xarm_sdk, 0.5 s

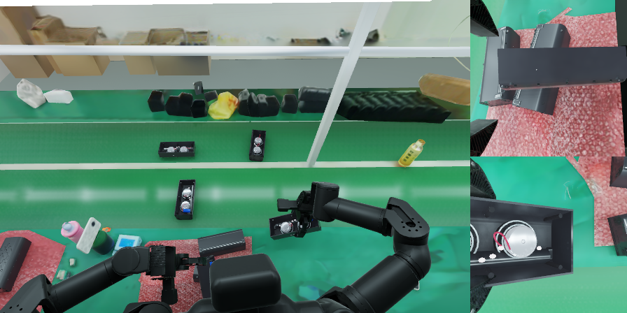R 411 -276 153, -4 13 -99, 100 -7 -5, 92. L 257 166 204, 22 -33 -92, 5 94 -33, 101. Camera -59 16 1244, 63 -4 -77, -7 -100 -1
right.set_servo_cartesian([410.6, -276.0, 152.8, -177.2, -7.4, 85.9])
right.set_gripper_position(728)
left.set_servo_cartesian([256.9, 166.1, 204.3, -160.1, 12.9, -178.4])
left.set_gripper_position(792)

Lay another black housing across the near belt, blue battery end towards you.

right.set_servo_cartesian([437.2, -278.7, 151.7, -180.5, -7.0, 76.0])
right.set_gripper_position(404)
left.set_servo_cartesian([208.5, 156.1, 171.9, -157.8, 10.2, -178.1])
left.set_gripper_position(795)
